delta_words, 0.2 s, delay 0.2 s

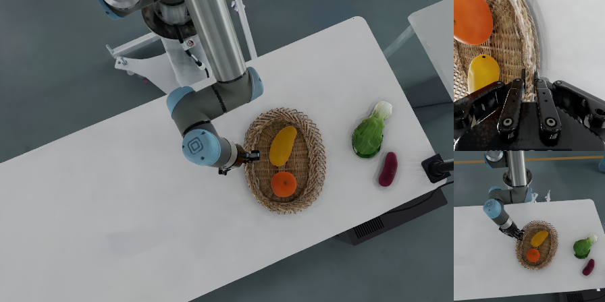R 57 1024 124, 39 92 2, -92 39 -5, 13. Camera 1073, 0 99 15, 100 0 0

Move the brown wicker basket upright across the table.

R left 1 down 1 tipaway 0 open 38
